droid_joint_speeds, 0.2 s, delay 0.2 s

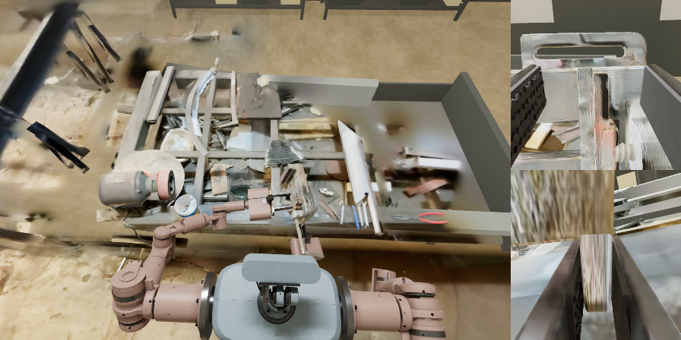R joints -81 81 10 -59 85 -69 -33, 436 -149 21, 99 17 1, 16 -95 -26, 13. L joints 39 82 7 -52 -20 -46 -36, 471 -78 187, 11 -99 7, -99 -11 -1, 56. Camera -89 38 1318, 54 3 -84, 4 -100 -1

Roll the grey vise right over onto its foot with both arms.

[0.00, 0.00, 0.00, 0.00, 0.00, 0.00, 0.00, 1.00, 0.21, 0.27, -0.05, 0.49, -0.15, -0.41, 0.23, 0.41]
